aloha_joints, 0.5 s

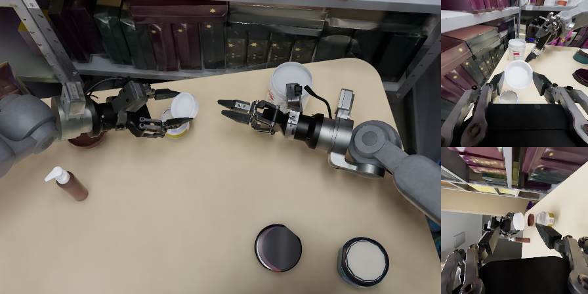R joints -15 54 -43 83 121 -29 -24, 487 130 140, 14 99 -3, 22 -6 -97, 79. L joints 143 15 -79 -98 -70 -17 32, 483 209 129, 44 -80 -41, -87 -48 -1, 57. Camera 97 78 928, 36 5 -93, 14 -99 0
[2.498, 0.255, -1.387, -1.718, -1.228, -0.288, 0.556, 0.65, -0.257, 0.937, -0.746, 1.440, 2.118, -0.504, -0.421, 0.89]

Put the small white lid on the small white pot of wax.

[2.517, 0.270, -1.392, -1.748, -1.244, -0.322, 0.501, 0.50, -0.214, 0.927, -0.813, 1.441, 2.149, -0.473, -0.441, 0.88]
